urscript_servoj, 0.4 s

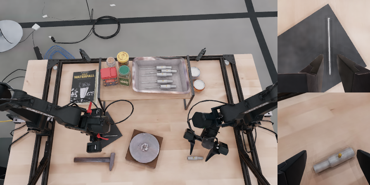R joints 9 77 18 2 -39 -44, -144 -232 46, -69 32 -65, 43 90 -1, 64. L joints -10 82 38 -29 -3 -10, -38 191 46, 1 -31 -95, -100 -1 -1, 17. Camera -296 31 1046, 42 -1 -91, -3 -100 0
servoj([0.1562, 1.3434, 0.3091, 0.0417, -0.6870, -0.7649]) # right
rq_move(50) # right
servoj([-0.1724, 1.4290, 0.6602, -0.4995, -0.0524, -0.1664]) # left
rq_move(200) # left

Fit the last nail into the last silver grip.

servoj([0.7591, 1.0666, 0.2157, 0.0012, 0.2248, 0.2518]) # right
rq_move(123) # right
rq_move(201) # left
